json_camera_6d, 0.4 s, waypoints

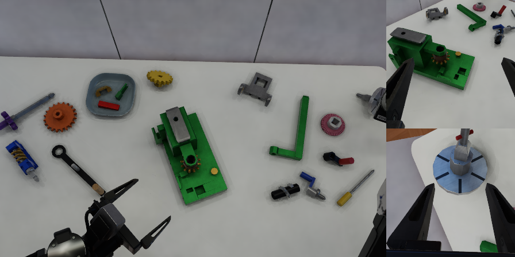R 489 -69 893, 30 -7 95, -34 93 17, 57. L -87 145 687, 71 -54 46, 69 68 -27, 97. Camera 894, 0 -38 -93
{"right": {"position": [0.489, -0.069, 0.893], "rotation": [0.893, 0.372, -0.253, -0.338, 0.926, 0.169], "gripper": 0.057}, "left": {"position": [-0.087, 0.145, 0.687], "rotation": [0.165, -0.504, -0.848, 0.686, 0.676, -0.268], "gripper": 0.097}}

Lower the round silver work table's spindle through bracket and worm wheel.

{"right": {"position": [0.509, -0.063, 0.916], "rotation": [0.887, 0.437, -0.150, -0.429, 0.899, 0.085], "gripper": 0.056}, "left": {"position": [-0.087, 0.145, 0.687], "rotation": [0.164, -0.502, -0.849, 0.686, 0.677, -0.268], "gripper": 0.097}}
